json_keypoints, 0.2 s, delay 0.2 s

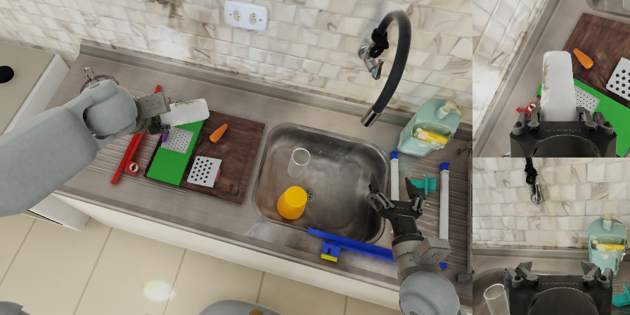R 545 -194 294, 94 18 -28, 17 -98 -6, 84. L 558 406 301, 53 0 -85, -74 -48 -46, 52. Camera 173 102 1025, 40 11 -91, 27 -96 0
{"right": {"points": [431.4, -215.0, 327.0, 536.0, -142.4, 296.6, 553.4, -245.1, 290.6]}, "left": {"points": [495.1, 406.0, 402.4, 531.7, 388.5, 283.9, 585.3, 423.1, 317.1]}}

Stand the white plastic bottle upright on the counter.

{"right": {"points": [441.2, -192.6, 318.9, 542.0, -117.6, 282.9, 560.8, -219.0, 273.4]}, "left": {"points": [474.8, 438.8, 409.0, 506.7, 436.6, 288.8, 557.7, 463.5, 319.7]}}
